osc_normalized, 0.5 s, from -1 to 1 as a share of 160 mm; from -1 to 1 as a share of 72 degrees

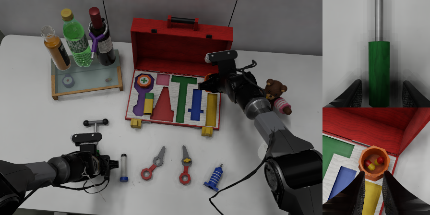R 512 -139 101, 55 18 -82, 30 -95 0, 18. L 231 194 17, 25 6 -97, 17 -98 -1, 41. Camera 4 -22 954, 42 4 -91, 10 -99 0

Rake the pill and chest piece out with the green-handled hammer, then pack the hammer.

[0.000, 0.000, 0.000, 0.000, 0.000, 0.000, 0.65, -0.007, -0.015, -0.005, -0.001, -0.001, -0.010, 0.18]
